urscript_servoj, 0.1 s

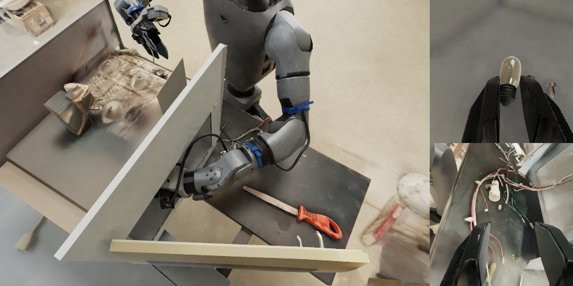R joints 9 -68 7 2 31 -66 68, 146 -157 100, 7 92 -38, 74 21 64, 40. L joints -39 50 -26 18 -45 19 -28, 402 120 61, 70 -62 -35, -66 -75 4, 16. Camera 392 333 581, -31 -33 -89, -74 68 1
servoj([0.1525, -1.1834, 0.1284, 0.0423, 0.5489, -1.1491, 1.1859]) # right
rq_move(132) # right
servoj([-0.6721, 0.8669, -0.4496, 0.3064, -0.7772, 0.3250, -0.4879]) # left
rq_move(204) # left

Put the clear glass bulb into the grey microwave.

rq_move(131) # right
servoj([-0.7254, 0.8412, -0.4615, 0.3862, -0.7496, 0.3181, -0.4887]) # left
rq_move(249) # left
